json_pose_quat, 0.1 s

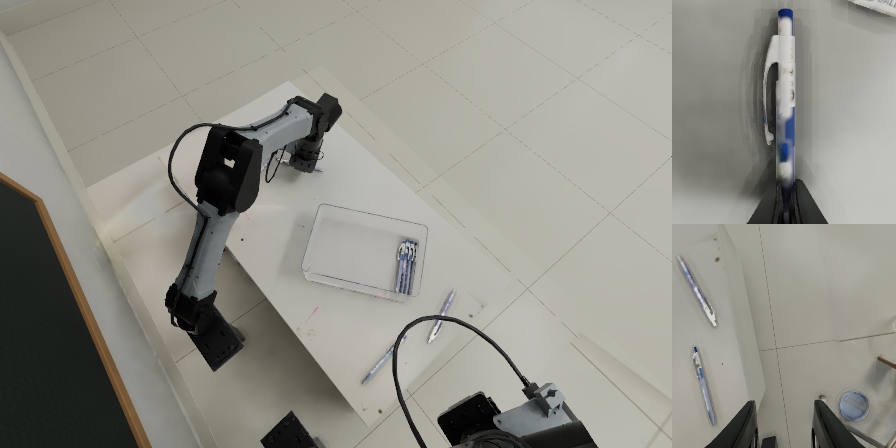R 259 -286 277, 45 -11 -89, -20 -98 2, 28. L 446 372 15, -2 29 -96, 85 52 14, 7. Camera 134 -118 809, 29 33 -90, 75 -67 0
{"right": {"position": [0.259, -0.286, 0.277], "rotation": [0.032, 0.967, -0.097, 0.234], "gripper": 0.028}, "left": {"position": [0.446, 0.372, 0.015], "rotation": [0.077, -0.476, -0.867, -0.122], "gripper": 0.007}}

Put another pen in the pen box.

{"right": {"position": [0.259, -0.285, 0.277]}, "left": {"position": [0.444, 0.372, 0.046], "rotation": [0.075, -0.475, -0.867, -0.129], "gripper": 0.001}}
